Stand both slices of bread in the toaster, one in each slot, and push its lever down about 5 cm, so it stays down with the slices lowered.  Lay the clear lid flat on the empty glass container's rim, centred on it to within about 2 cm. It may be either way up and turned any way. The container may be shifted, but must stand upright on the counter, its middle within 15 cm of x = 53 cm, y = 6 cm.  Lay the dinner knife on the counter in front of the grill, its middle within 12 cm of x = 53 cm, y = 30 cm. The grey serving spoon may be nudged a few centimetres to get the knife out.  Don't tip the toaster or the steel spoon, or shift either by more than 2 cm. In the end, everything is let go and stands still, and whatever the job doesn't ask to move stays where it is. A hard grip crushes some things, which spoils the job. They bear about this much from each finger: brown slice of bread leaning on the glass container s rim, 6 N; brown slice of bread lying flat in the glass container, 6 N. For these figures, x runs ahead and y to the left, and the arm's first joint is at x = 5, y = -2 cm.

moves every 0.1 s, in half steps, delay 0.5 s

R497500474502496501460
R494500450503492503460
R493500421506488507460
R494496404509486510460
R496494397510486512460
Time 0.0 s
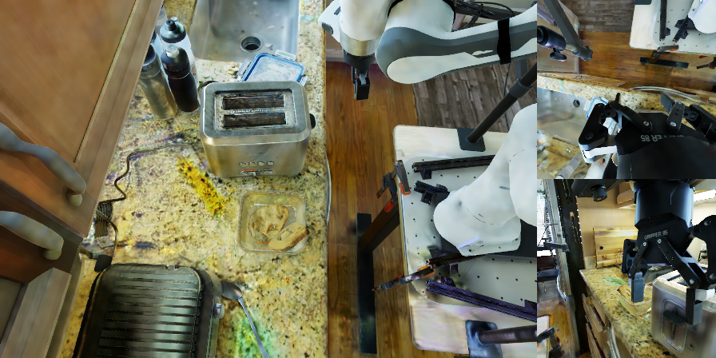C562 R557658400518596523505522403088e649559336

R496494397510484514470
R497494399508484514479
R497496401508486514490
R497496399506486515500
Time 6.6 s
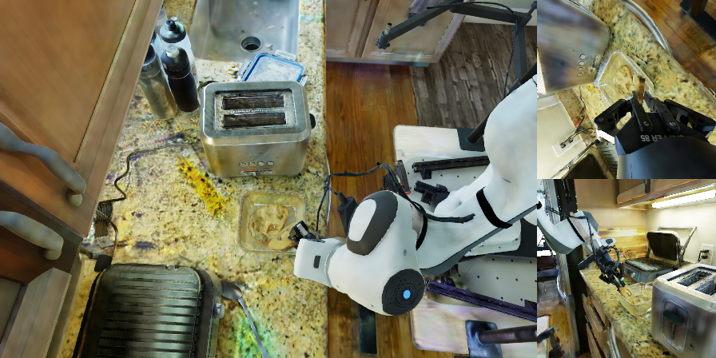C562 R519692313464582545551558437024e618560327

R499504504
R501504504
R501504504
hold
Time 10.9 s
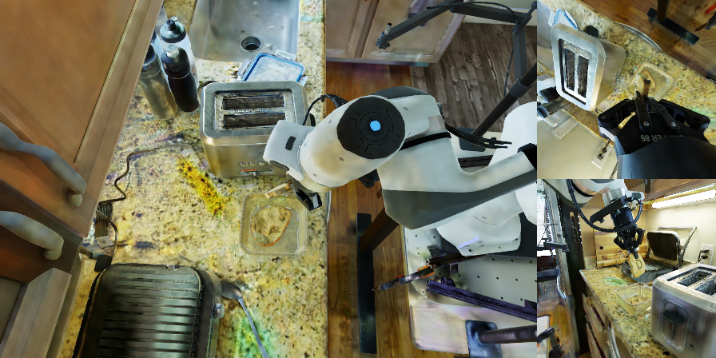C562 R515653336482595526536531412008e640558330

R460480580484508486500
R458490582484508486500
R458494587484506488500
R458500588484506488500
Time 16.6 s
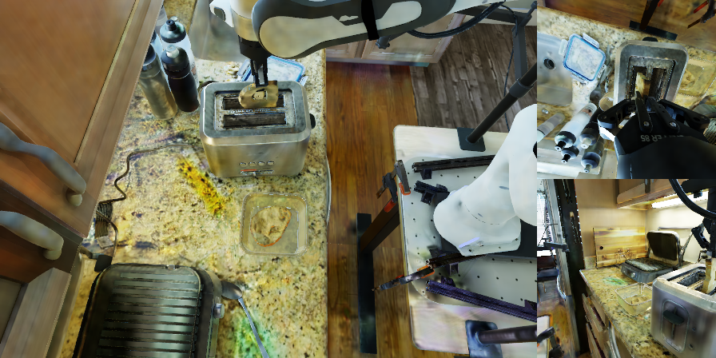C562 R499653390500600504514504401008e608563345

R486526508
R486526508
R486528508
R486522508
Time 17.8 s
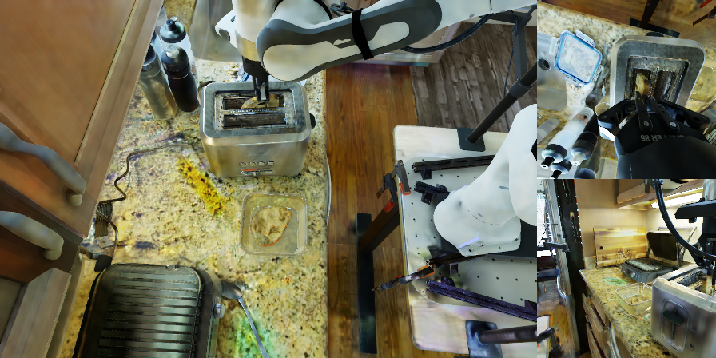C562 R499663390500600504513504401008e607563345

R497496505
R499496502
hold
hold
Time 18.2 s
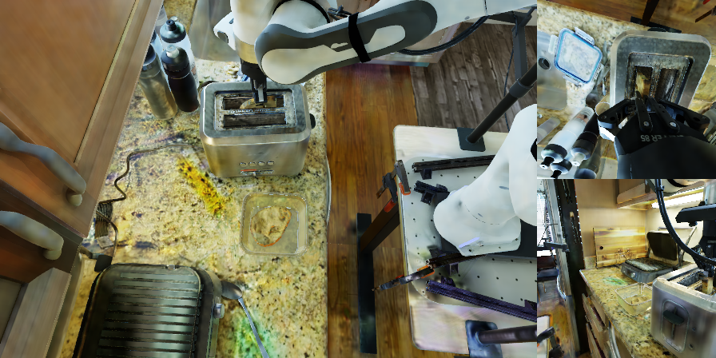C562 R498665391499600505513505401008e606564346

hold
hold
hold
R502500499498500499511
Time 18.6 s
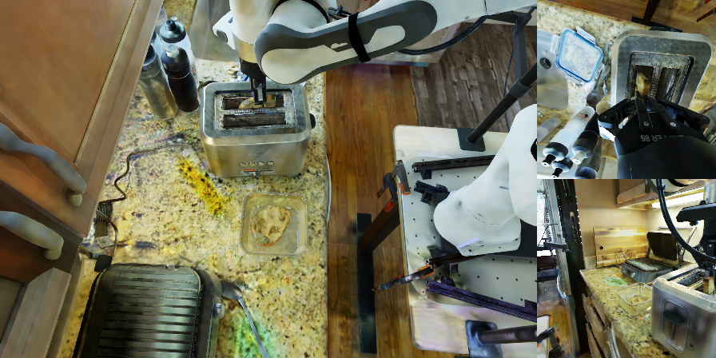C562 R498664391499600506513506401008e606564346

R502500499498500499511
R502500499498500499507
R504500505
R504502505
R504502505
R504502505
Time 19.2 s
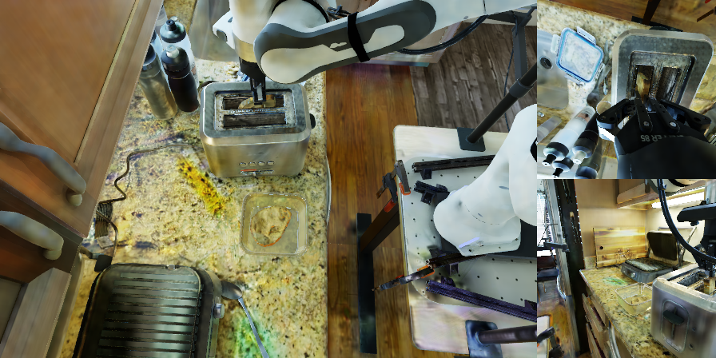C562 R497664391499600506513506401015e605564346

R504502505
R504502505
R504502505
R504502505
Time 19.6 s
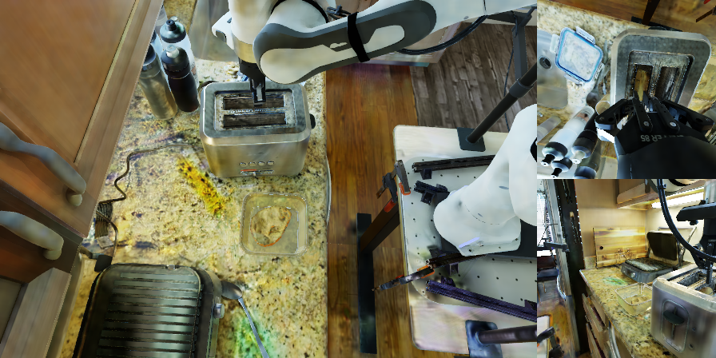C562 R497664391499600505513505401019e605564346

R504502505
R505478503
R504456499
R508442475502490501500
R510434445503484503500
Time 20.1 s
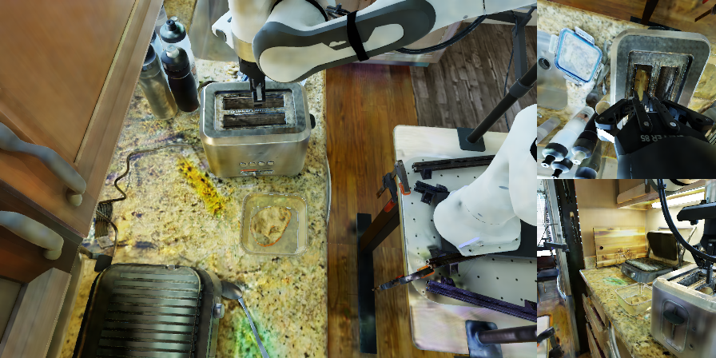C562 R497664391499600505512505401019e605564346

R515444411505476505500
R521456388505472505500
R526470385507470504500
R534482385507470504500
R537486388508468506500
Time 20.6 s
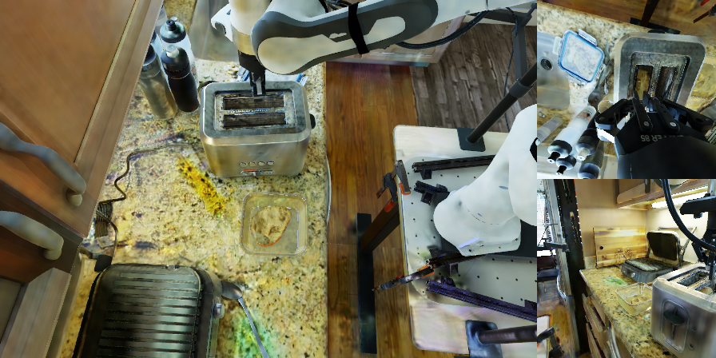C562 R497659391499600504514505401019e607563345

R535488388507468509500
R532496390507468510500
R527504389508466512500
R525510397510468512500
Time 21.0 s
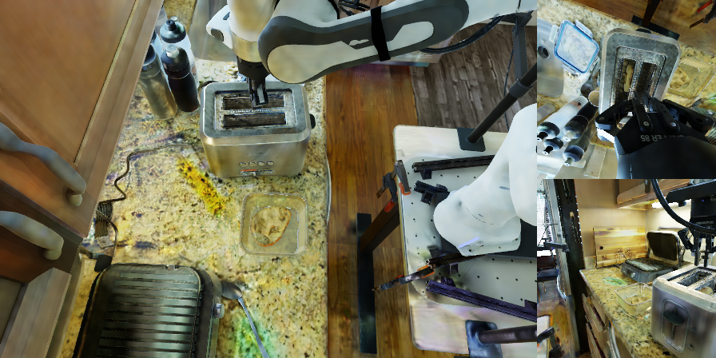C562 R497653377497600505525506403019e612561342

R522524400510468512500
R521534403508468512500
R518540408508468512500
R517550410508468512500
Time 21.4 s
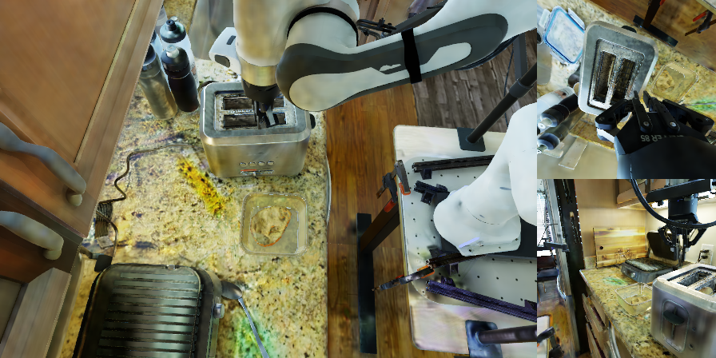C562 R500652362495600506538507408019e618559338

R515554413508468512500
R513558413508470512500
R514560415508470512500
R511564414508470512500
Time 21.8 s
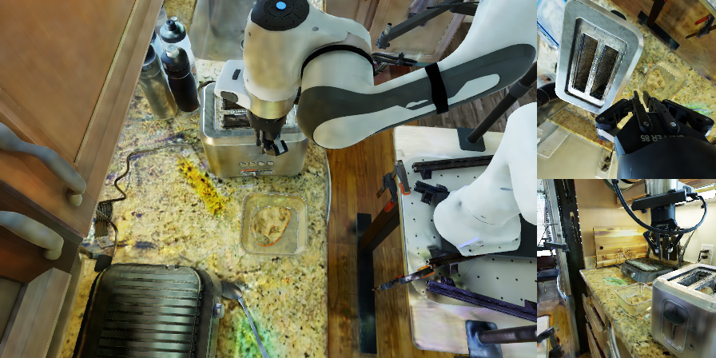C562 R502656351492599507549510413019e622559336

R508564417505470511500
R506574426505472511500
R505582436505474509500
R505568451502480508500
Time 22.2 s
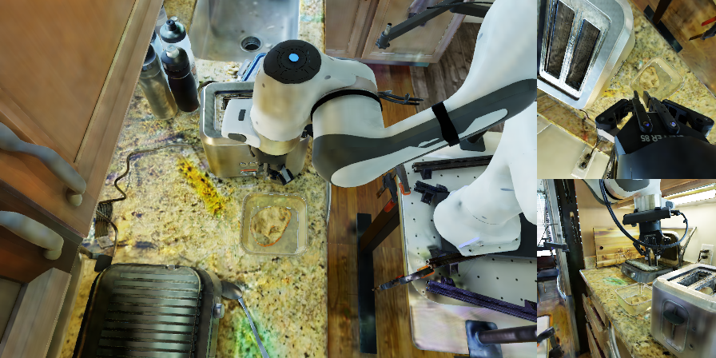C562 R502665338488599508560514421019e622559334

R506566463502486508500
R505560472502488508500
R506554476502490508500
R506550478500494508500
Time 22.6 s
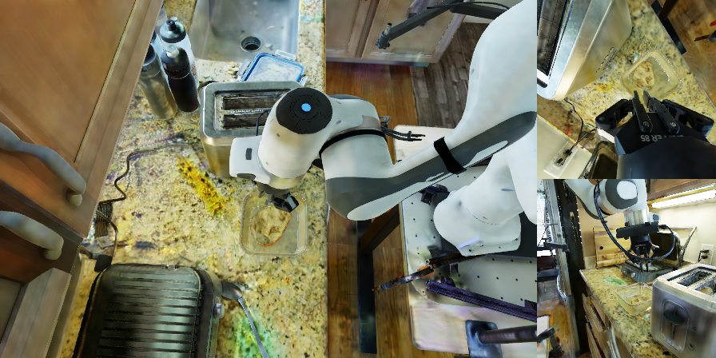C562 R503675329484598509569518430019e619559333

R507540479500496506500
R505532482500498506500
R506526484500498506500
R504520484500498508500
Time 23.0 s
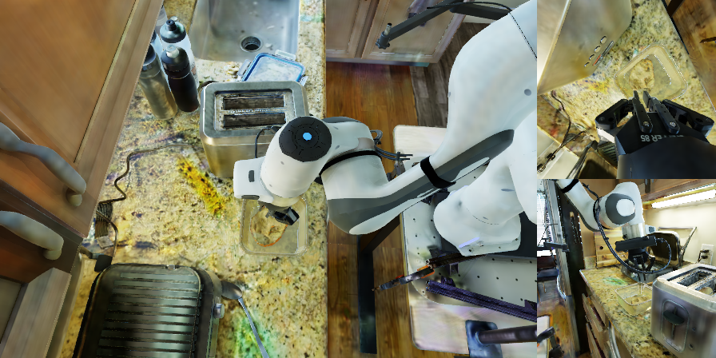C562 R503684327483598509573519434019e614560333

R504520486500498508500
R507520488500498508500
R507520488500498506500
R509514487500498506500
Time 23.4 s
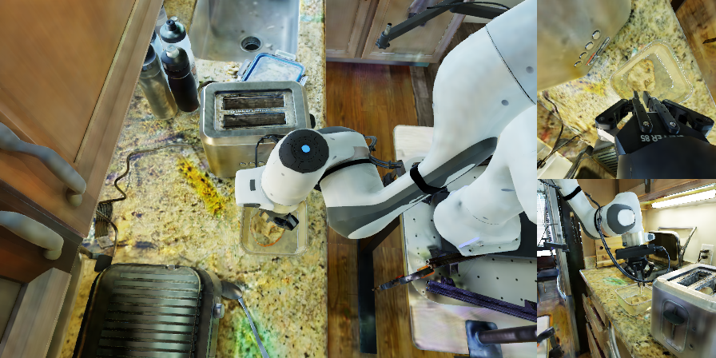C562 R503690326483598509573518434019e611561334

R506508486498498507500
R506502486498498509500
R506500486500498508500
R508500485500498506500
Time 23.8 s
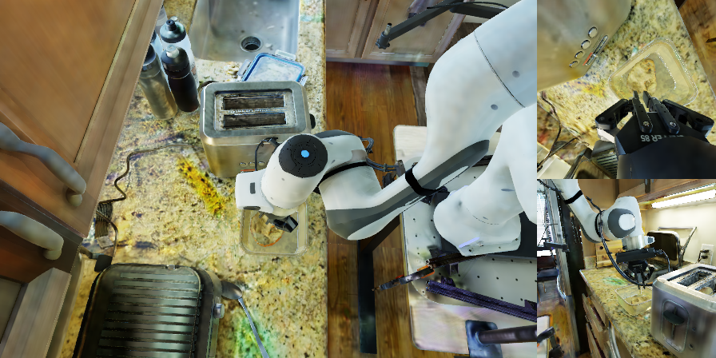C562 R503693326483598509573519434019e609562334

R508500485500498506500
R508500485
R509496487
R508494492
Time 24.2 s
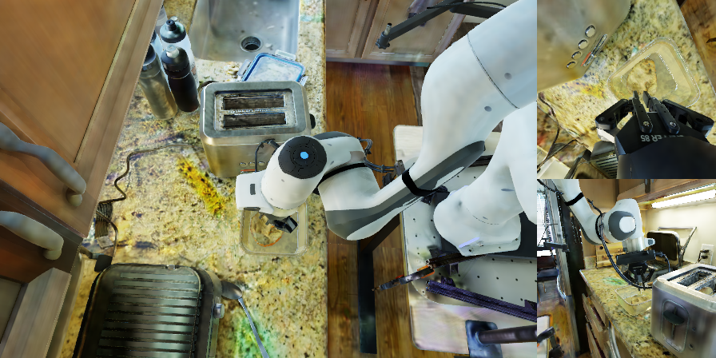C562 R503694327483598509573519434019e607562334

R506492498
R503492503
R501494504
hold
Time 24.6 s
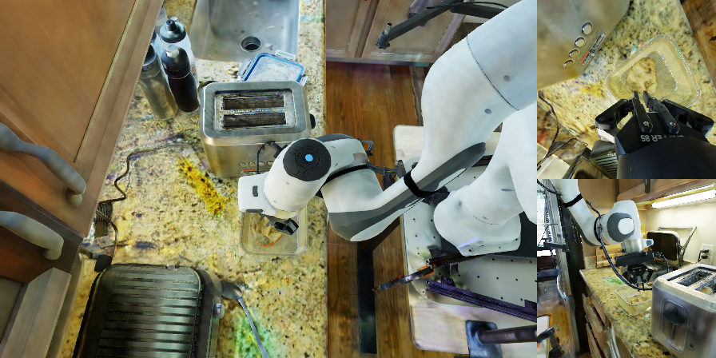C562 R503695325481598508573520435019e608562334

hold
hold
hold
R501508502500500500540
